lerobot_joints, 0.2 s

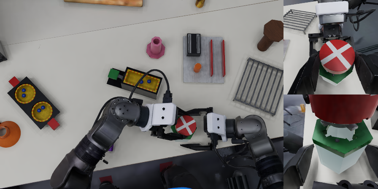R joints -4 -39 8 9 20 -11 71, 217 -108 26, 21 92 -34, 97 -22 0, 74. L joints -49 21 -40 2 -18 26 -64, 218 -97 92, -27 -85 -44, -95 30 1, 50. Camera 77 36 958, 26 -5 -96, -20 -98 0
{"right_j1.pos": -3.7, "right_j2.pos": -38.8, "right_j3.pos": 7.7, "right_j4.pos": 9.1, "right_j5.pos": 20.2, "right_j6.pos": -11.3, "right_j7.pos": 71.4, "right_grip.pos": 91, "left_j1.pos": -49.0, "left_j2.pos": 21.4, "left_j3.pos": -40.4, "left_j4.pos": 1.9, "left_j5.pos": -18.0, "left_j6.pos": 26.1, "left_j7.pos": -63.7, "left_grip.pos": 61}

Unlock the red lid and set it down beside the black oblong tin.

{"right_j1.pos": -2.2, "right_j2.pos": -41.8, "right_j3.pos": 4.7, "right_j4.pos": 10.3, "right_j5.pos": 23.4, "right_j6.pos": -13.0, "right_j7.pos": 75.2, "right_grip.pos": 92, "left_j1.pos": -45.9, "left_j2.pos": 26.0, "left_j3.pos": -36.7, "left_j4.pos": -4.1, "left_j5.pos": -19.5, "left_j6.pos": 30.4, "left_j7.pos": -60.6, "left_grip.pos": 42}
